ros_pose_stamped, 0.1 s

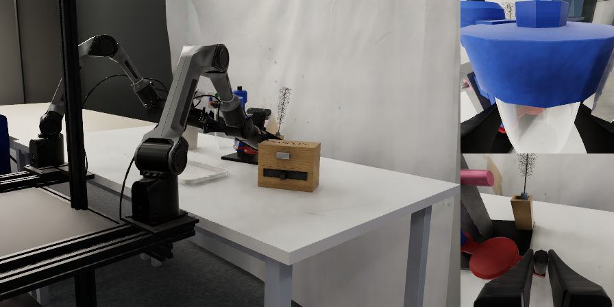R 538 -94 71, 87 28 -39, 30 -95 -2, 17. L 462 37 129, 71 -66 -24, -69 -72 -5, 85. Camera -523 -1103 349, 65 73 -20, 75 -66 0
right_pose: {position: {x: 0.5375, y: -0.0945, z: 0.0706}, orientation: {x: -0.826, y: -0.124, z: -0.543, w: 0.091}}
right_gripper: {position: 0.0169}
left_pose: {position: {x: 0.4620, y: 0.0372, z: 0.1295}, orientation: {x: 0.724, y: -0.307, z: 0.580, w: 0.211}}
left_gripper: {position: 0.0847}

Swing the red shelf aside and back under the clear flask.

right_pose: {position: {x: 0.5362, y: -0.0946, z: 0.0679}, orientation: {x: -0.828, y: -0.125, z: -0.539, w: 0.089}}
right_gripper: {position: 0.0000}
left_pose: {position: {x: 0.4617, y: 0.0368, z: 0.1295}, orientation: {x: 0.724, y: -0.307, z: 0.580, w: 0.211}}
left_gripper: {position: 0.0442}
